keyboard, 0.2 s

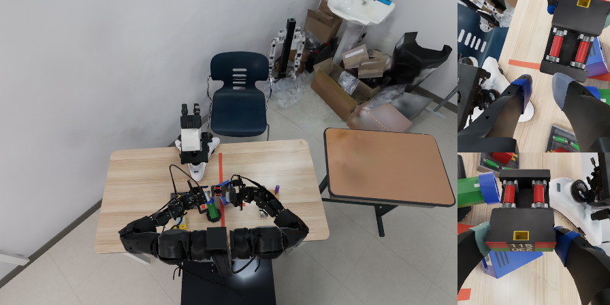R -34 1205 489, -77 54 34, -6 -58 81, 54. L -121 1177 487, 62 46 63, 32 59 -74, 19. Camera 1380, -2 86 50, 100 2 0

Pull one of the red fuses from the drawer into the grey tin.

R> a8 w9 i2 q5 l2 x41 L> d8 f11 w2 i2 j1 x1
